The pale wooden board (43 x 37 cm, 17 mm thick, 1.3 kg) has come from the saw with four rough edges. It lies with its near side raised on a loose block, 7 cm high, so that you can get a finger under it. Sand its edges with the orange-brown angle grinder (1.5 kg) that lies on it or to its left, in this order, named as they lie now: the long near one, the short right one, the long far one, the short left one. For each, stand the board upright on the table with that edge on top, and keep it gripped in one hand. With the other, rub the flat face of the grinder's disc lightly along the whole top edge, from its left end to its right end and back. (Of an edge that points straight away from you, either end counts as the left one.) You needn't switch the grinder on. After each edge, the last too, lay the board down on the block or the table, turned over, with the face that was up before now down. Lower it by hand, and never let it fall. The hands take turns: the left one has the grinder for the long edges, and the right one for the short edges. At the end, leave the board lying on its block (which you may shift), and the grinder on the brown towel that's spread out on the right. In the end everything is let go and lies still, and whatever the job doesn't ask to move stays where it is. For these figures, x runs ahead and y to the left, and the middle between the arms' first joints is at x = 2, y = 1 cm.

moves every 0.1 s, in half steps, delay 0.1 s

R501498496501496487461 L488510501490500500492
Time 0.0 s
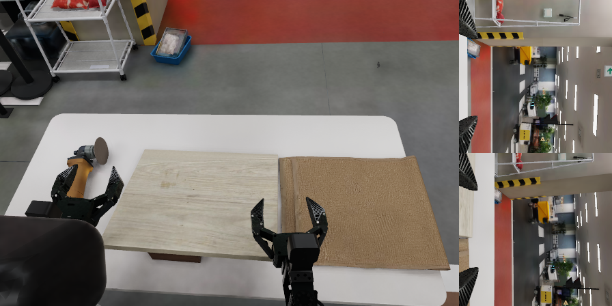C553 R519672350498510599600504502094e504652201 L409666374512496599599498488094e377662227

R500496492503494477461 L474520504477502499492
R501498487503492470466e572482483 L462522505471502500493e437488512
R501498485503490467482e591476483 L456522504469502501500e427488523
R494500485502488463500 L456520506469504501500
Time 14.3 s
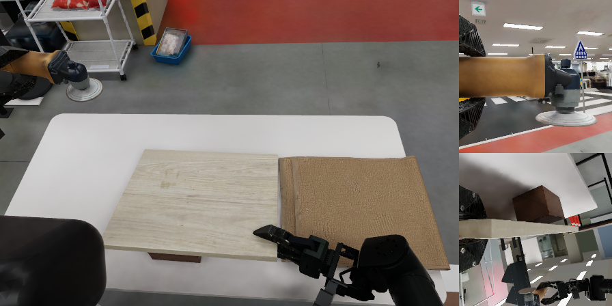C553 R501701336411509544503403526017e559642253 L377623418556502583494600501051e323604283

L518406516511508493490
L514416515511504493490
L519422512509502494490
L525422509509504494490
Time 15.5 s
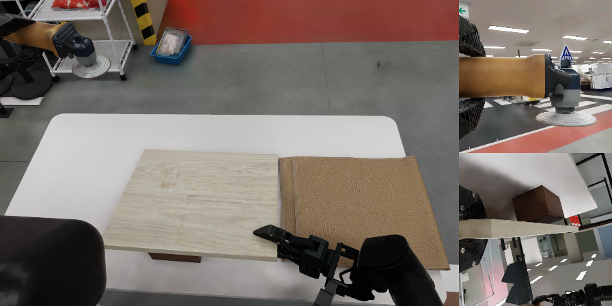C553 R501701336411509544503403526017e559642253 L387609423563502578495600502051e326604290

L502446502509500494490
L504448499509500494490
L504448499509502494490
L502450500509502494490
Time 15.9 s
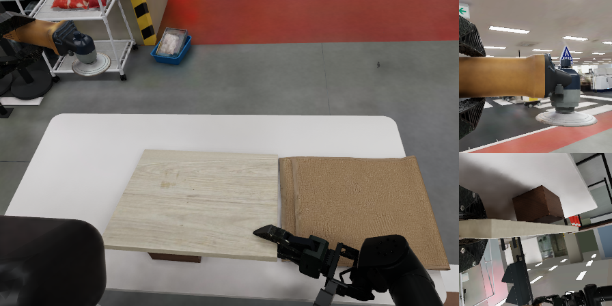C553 R501701336411509544503403526017e559642253 L387608423563501578495600502051e326604291

L500450502509500494490
L500460502507500494490
L502478500
L502490500
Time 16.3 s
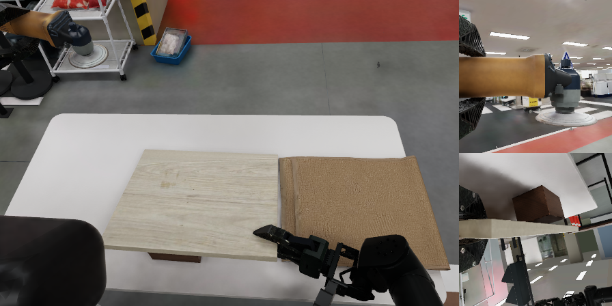C553 R501701336411509544503403526017e559642253 L387602423563498578497600505051e326603291

L502496500
L500496500
hold
hold
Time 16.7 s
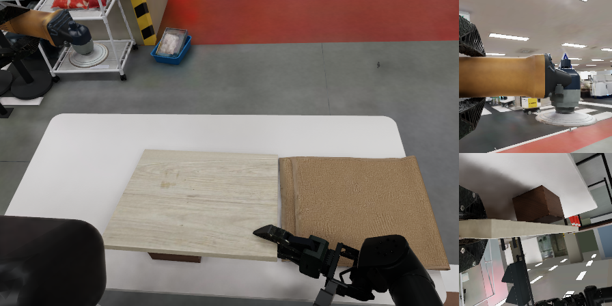C553 R501701336411509544503403526017e559642253 L387602423563497578498600506051e327603291

hold
R500472508490500500490 L500500502
R500444518480500501490 L501504506
R506454515487500499490 L501504506
R499454513485502499490 L501504504
